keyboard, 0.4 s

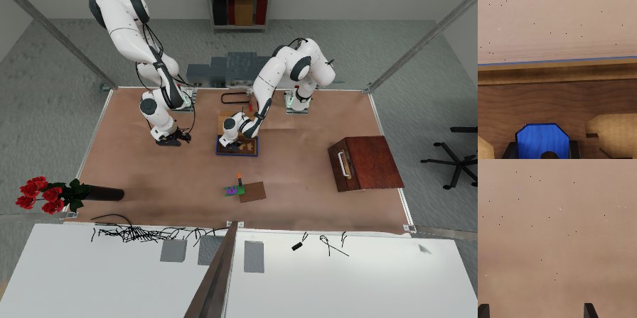R -375 823 388, 0 100 0, -100 0 3, 75. L -60 1041 444, 0 100 0, -100 0 8, 42. Camera 1063, -1 95 31, 100 1 0

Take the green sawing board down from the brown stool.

R> x1 L> d1 r1 z11
